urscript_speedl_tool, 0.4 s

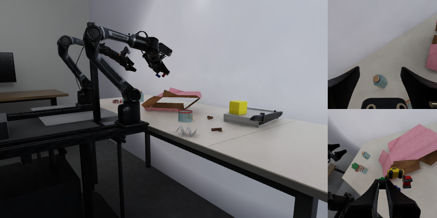R -37 15 1222, 3 43 90, 76 57 -30, 14. L -220 -6 1651, 72 46 51, 27 49 -83, 79. Camera 271, 0 18 98, 100 1 0

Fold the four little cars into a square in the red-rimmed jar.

speedl(in_tool([-0.005, 0.059, -0.004, -0.16, -0.04, 0.30]), a=5) # right
rq_move(255) # right
speedl(in_tool([-0.107, -0.046, -0.003, 0.22, -0.09, -0.05]), a=5) # left
rq_move(23) # left
